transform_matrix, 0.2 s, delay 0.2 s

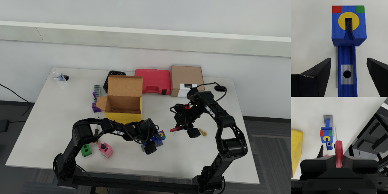R 250 -194 279, -26 43 -86, -90 -42 6, 14. L 232 -62 135, 22 -47 -85, -90 -43 0, 49. Camera -138 -41 1136, 55 3 -84, 9 -100 2
right matrix: 0.343 -0.903 -0.257 0.250 -0.795 -0.425 0.433 -0.194 -0.500 0.056 -0.864 0.279; gripper: 0.014
left matrix: 0.362 -0.905 0.224 0.232 -0.774 -0.426 -0.469 -0.062 0.519 -0.003 -0.855 0.135; gripper: 0.049

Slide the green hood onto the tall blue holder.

right matrix: 0.338 -0.905 -0.257 0.249 -0.797 -0.420 0.433 -0.154 -0.500 0.059 -0.864 0.293; gripper: 0.000
left matrix: 0.361 -0.892 0.273 0.207 -0.712 -0.452 -0.537 -0.026 0.602 0.000 -0.798 0.167; gripper: 0.050
